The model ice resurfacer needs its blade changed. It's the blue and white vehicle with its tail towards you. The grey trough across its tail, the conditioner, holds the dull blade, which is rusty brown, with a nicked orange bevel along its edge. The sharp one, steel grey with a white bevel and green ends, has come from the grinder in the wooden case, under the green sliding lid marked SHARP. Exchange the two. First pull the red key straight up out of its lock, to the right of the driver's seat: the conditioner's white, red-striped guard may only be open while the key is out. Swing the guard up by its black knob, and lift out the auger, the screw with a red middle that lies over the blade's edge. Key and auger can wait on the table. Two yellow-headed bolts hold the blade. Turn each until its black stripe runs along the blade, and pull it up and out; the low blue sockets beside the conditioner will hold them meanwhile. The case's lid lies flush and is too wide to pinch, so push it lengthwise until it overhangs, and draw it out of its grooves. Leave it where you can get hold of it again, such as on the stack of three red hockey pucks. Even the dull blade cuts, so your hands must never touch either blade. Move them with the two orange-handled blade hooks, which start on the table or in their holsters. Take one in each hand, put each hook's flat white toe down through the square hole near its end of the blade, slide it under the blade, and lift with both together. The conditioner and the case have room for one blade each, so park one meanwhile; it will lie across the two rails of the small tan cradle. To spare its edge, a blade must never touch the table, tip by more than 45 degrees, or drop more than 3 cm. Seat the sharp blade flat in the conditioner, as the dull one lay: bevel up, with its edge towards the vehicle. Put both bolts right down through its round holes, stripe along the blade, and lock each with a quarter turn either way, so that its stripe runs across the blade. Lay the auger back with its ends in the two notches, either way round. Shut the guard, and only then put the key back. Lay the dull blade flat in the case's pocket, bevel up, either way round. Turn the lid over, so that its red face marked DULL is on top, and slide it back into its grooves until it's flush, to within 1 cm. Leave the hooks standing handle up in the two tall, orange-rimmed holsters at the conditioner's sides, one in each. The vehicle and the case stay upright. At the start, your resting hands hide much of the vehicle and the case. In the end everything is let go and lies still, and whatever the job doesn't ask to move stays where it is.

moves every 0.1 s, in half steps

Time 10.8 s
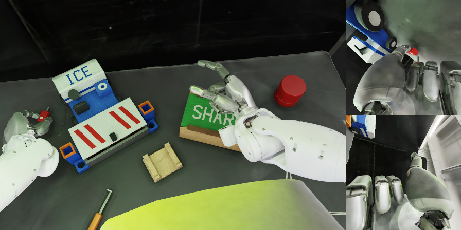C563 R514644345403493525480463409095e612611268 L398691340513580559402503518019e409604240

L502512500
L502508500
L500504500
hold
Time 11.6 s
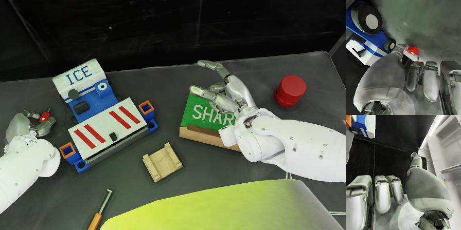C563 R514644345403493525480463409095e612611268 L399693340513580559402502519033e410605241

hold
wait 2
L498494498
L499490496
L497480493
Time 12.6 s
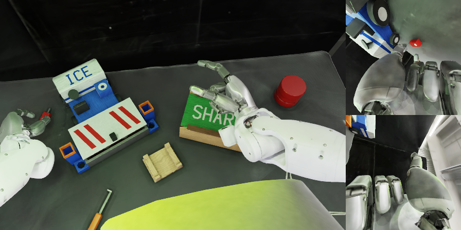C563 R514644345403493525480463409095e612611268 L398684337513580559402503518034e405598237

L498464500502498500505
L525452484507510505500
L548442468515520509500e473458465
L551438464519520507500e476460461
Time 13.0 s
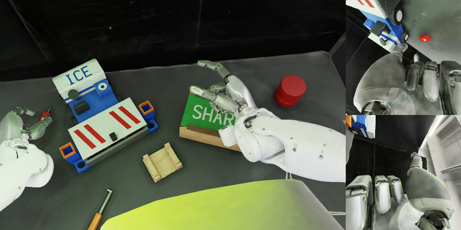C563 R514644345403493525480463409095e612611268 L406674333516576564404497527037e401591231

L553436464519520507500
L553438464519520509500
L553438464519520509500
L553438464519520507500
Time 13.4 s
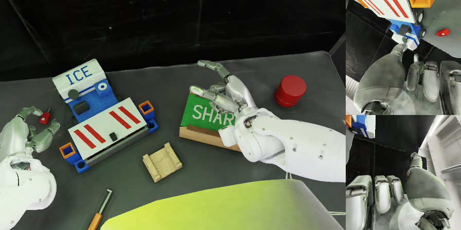C563 R514644345403493525480463409095e612611268 L418660325522567571410486541037e397586223

L553438464519520507500
L528466480510512504500
L503492494
hold
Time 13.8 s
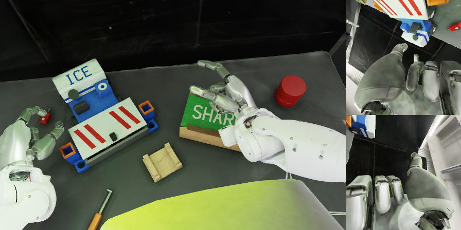C563 R514644345403493525480463409095e612611268 L423654322526563573414482547037e395585217

hold
hold
R500498502496502485460
R498498502495506469460
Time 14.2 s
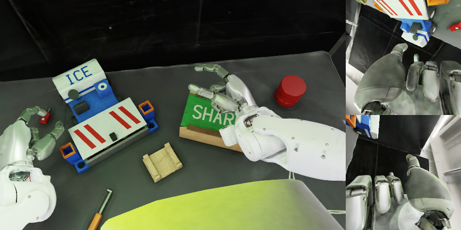C563 R514644345403498525477463410069e612609269 L423654321526563573414482547037e395585217

R497494504496506465460
R497494504493506466460
R497494504495506467466
R498494502495506467487
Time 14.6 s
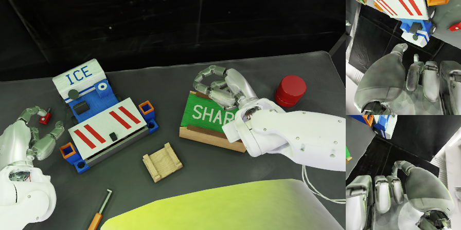C563 R513644346409528530462468413000e612598273 L423654321526563573414481547037e395585217

R498492502493506466500
R495492503494506464500
R493494503496506465500e478454521
R494494501495504467500e472452522
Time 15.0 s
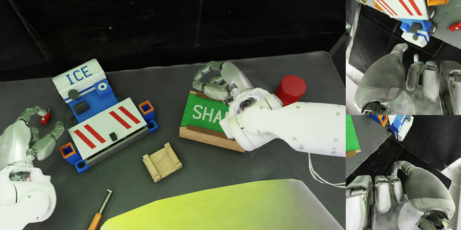C563 R513643347421552532450476417000e608586278 L423654321526563573414481547037e395585217

R496496501493504466500
R495492503495506467500
R494492501495506467500
R494494501494504464500e402376518
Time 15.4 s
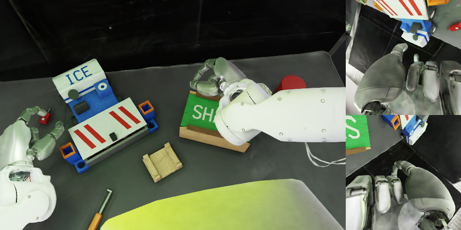C563 R512643346439573532441485420000e598572282 L423654321526563573414481547037e395585217

R495490503499502480500
R495492503
hold
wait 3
R494520501503492492500e485502506
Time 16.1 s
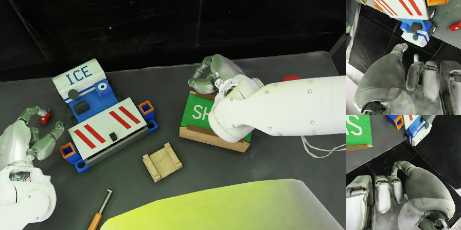C563 R512642347443576532440489421000e591563283 L423654321526563573414481547037e395585217

R479568503509470473500e446510517
R462614498514446454500e405522524
R453630488517434446500e385530521
R457614481514436452500e393532510
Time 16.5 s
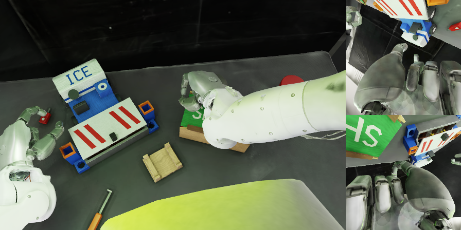C563 R505663347458588523472512405000e573568287 L423654321526563573414481547037e395585217

R470572483507456469500e429522502
R487526492502482488500e472508499
R498504500
hold
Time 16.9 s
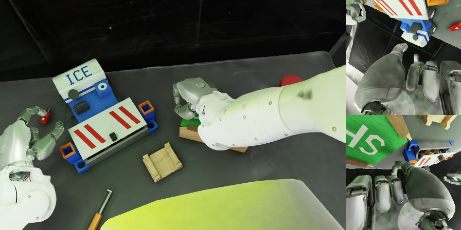C563 R501672344466592519493517402000e564570288 L423654321526563573414481547037e395585217

hold
hold
R502512498
R502522498
R502520498
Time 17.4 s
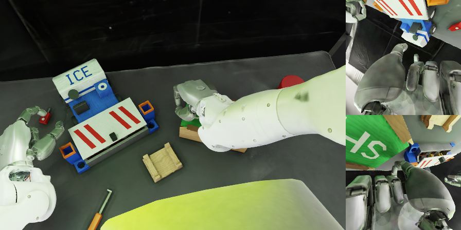C563 R502675344467592519493517402000e564572288 L423654321526563573414481547037e395585217

R502516500
R504512499
R507508497
R513504496
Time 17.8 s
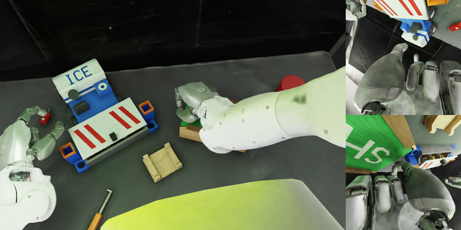C563 R503677344467592519493517402000e564574288 L423654321526563573414481547037e395585217

R517502495
R521500493e524500502
R526500492e528498501
R528502492
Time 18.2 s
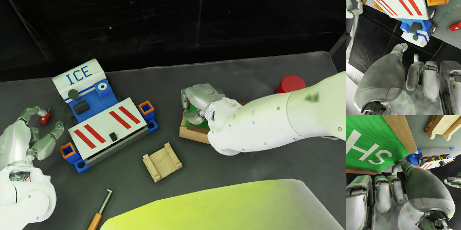C563 R508677343466592519493518402000e569573288 L423654321526563573414481547037e395585217

R526500492
R526500490
R528500491
R528500492
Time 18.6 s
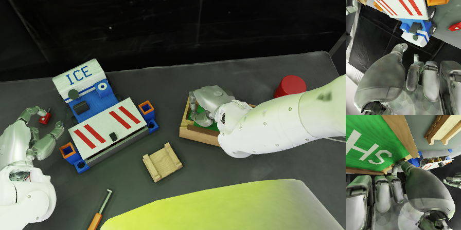C563 R514677342466592519493518402000e572572288 L423654321526563573414481547037e395585217

R526500492
R515502494
R500494498
R494484499
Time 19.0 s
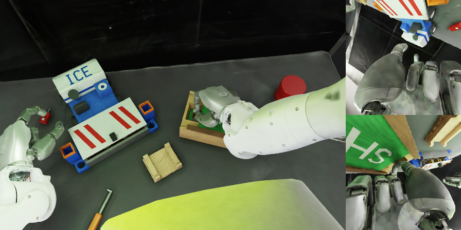C563 R516676341466592519493518402000e574570288 L423654321526563573414481547037e395585217

R494452499500500500518
R494424499500500500518
R496438501500502500524
R500466500500502500515
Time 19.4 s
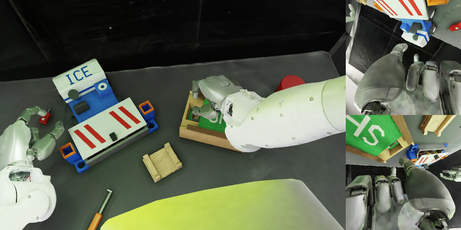C563 R515664341467592519493518402025e576561285 L423654321526563573414481547037e395585217

R500486498500500500507
hold
hold
hold
R511502504496504499500e508500499
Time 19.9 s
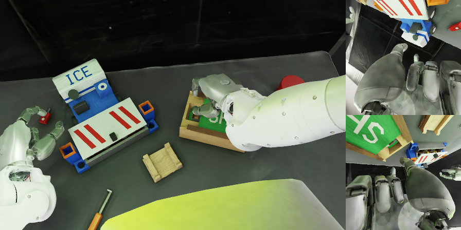C563 R515663341467592519492517402029e577560285 L423654321526563573414481547037e395585217

R544506516488518502500e529504499
R584512528479538507500e556508495
R617518530469550513500e579514489
R638524521460558520500e595520479
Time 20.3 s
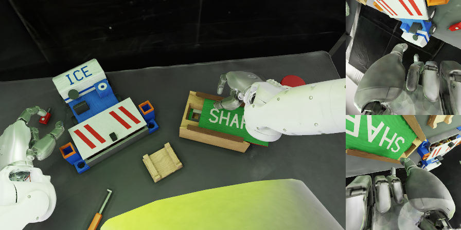C563 R535667346465593510463496407029e590562282 L423654321526563573414481547037e395585217

R645526508453564527500e605524469
R641524493451566536500e607528457
R629520479454564543500e604530449
R612512474460558546500e595532441
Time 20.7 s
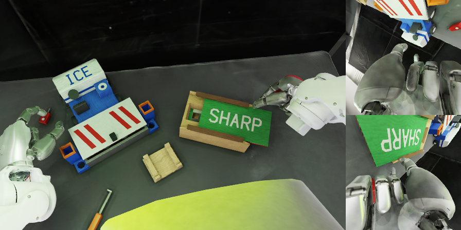C563 R564672343441581500434452443029e611568273 L423654321526563573414481547037e395585217

R596504474468552547500e583532439
R575498478477542543500e564526444
R553494485484530534500e546520457
R532496491490518521500e525512474
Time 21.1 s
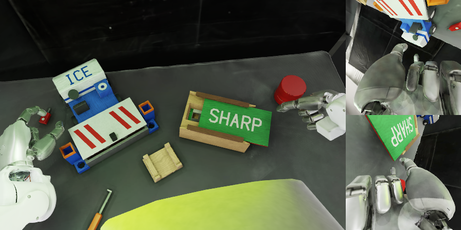C563 R578671339422562507439426471029e624573263 L423654321526563573414481547037e395585217

R512498498497508508500e510506489
hold
hold
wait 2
R495506493497500506500e500504500
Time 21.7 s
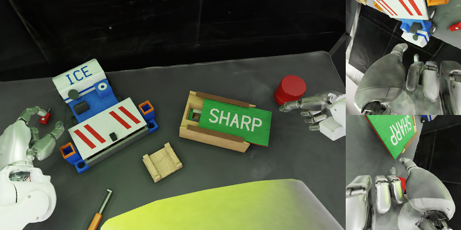C563 R578671338420559508441424474029e625575262 L423654321526563573414481547037e395585217

R484520477491502519500e502516500
R474532461484508536500e506530499
R471534453479514551500e507542495
R477528456480520557500e510546491
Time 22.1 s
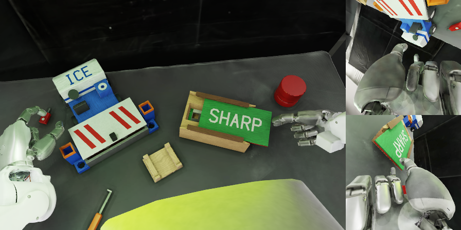C563 R572677330406533509466407488029e626581261 L423654321526563573414481547037e395585217

R490518464484526556500e510544488
R504510476487528551500e509538485
R514504488493524539500e506530489
R513502494498516522500e505518493
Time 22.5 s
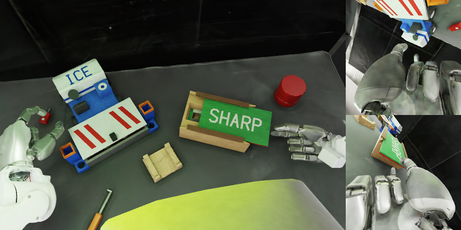C563 R572679325403503524497400498029e628588259 L423654321526563573414481547037e395585217

R506502499499506508500e503506496
hold
hold
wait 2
R493500503
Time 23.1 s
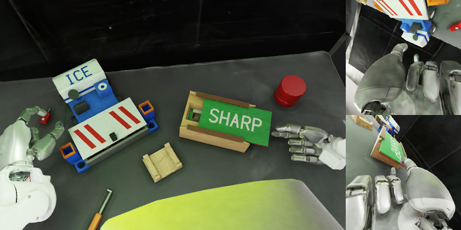C563 R573679325404499526500400499029e628589259 L423654321526563573414481547037e395585217

R485500506
R483500505
R483500503
R485500504
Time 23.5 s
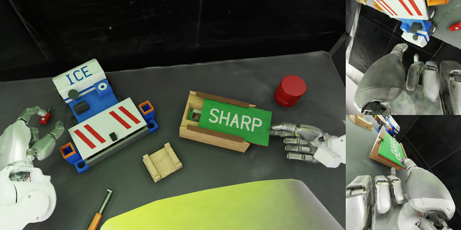C563 R570679326404500526500400499029e627589260 L423654321526563573414481547037e395585217

R485500504
R489500502
R490500500
R489500502
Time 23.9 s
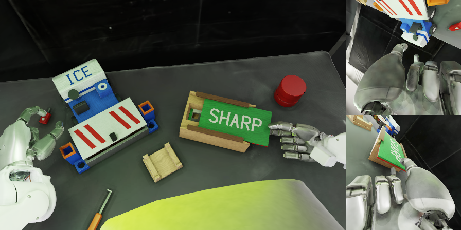C563 R568679327404500526500400499029e626589261 L423654321526563573414481547037e395585217

R489500502
R491500503
R492500501
R492500501
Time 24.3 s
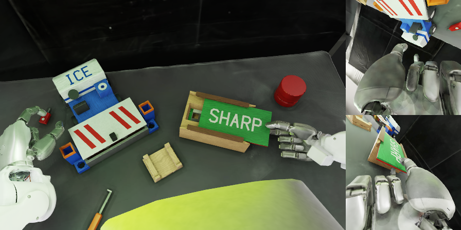C563 R566679328404500526500400499029e626589262 L423654321526563573414481547037e395585217

R492500501
R492500501
R494500501
R494500501
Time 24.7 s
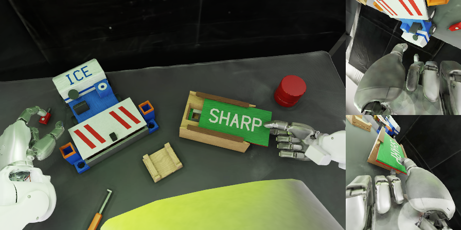C563 R565679328404500526500400499029e625590262 L423654321526563573414481547037e395585217

R494500501
R492500501
R492500501
R494500501
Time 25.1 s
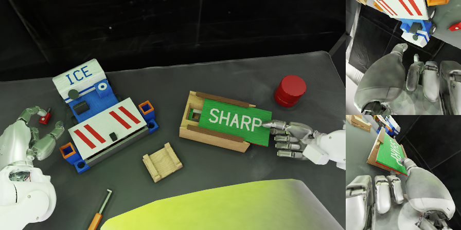C563 R564679328404500526500400499029e625590263 L423654321526563573414481547037e395585217

R494500501
R494500501
R496500499500500500470
R498500500500500500470
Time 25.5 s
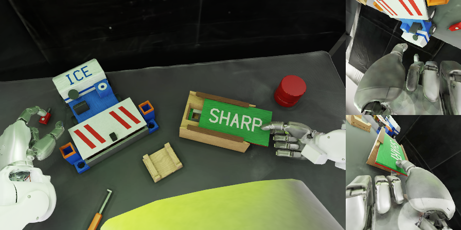C563 R563679328404500526500400499007e625590263 L423654321526563573414481547037e395585217

hold
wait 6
R511500496
R523500494
R521500495
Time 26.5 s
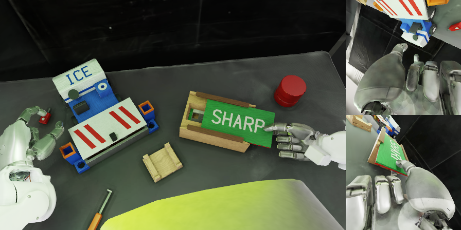C563 R565679328404499526500400499006e626590262 L423654321526563573414481547037e395585217

R521500495
R527500494
R530500493
R530500493
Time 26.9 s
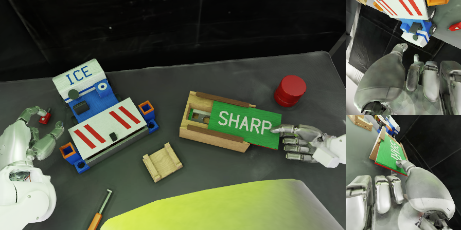C563 R570679326404499526500400499007e627589260 L423654321526563573414481547037e395585217

R531500495
R531500495
R527502494
R528502492
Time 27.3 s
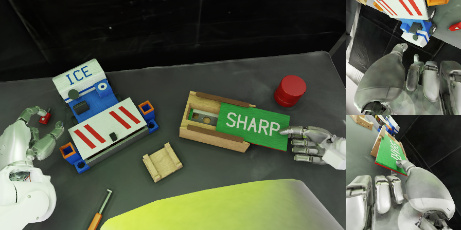C563 R575679325404499526501400499007e629589258 L423654321526563573414481547037e395585217

R530500493
R532500493
R530502493
R530502493
